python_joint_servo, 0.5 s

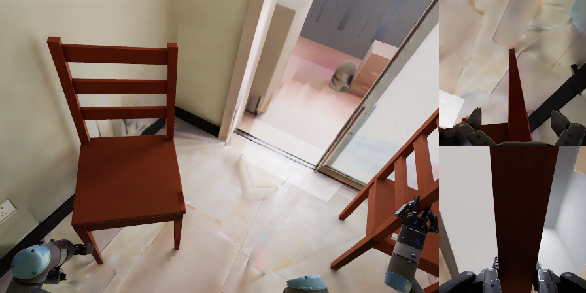R joints 12 -66 69 -226 -48 30, 435 -874 735, 77 -40 50, 48 88 -4, 37. L joints 72 -126 113 -105 -83 -16, 379 353 409, 47 -2 -88, 1 100 -2, 87. Camera -10 8 1447, 66 -15 -74, -5 -99 16
right.servo_j([0.201, -1.154, 1.211, -3.947, -0.834, 0.521])
right.gripper.move(0.037)
left.servo_j([1.252, -2.194, 1.965, -1.827, -1.453, -0.271])
left.gripper.move(0.087)

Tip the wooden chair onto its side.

right.servo_j([0.231, -1.187, 1.256, -3.964, -0.832, 0.478])
right.gripper.move(0.000)
left.gripper.move(0.088)
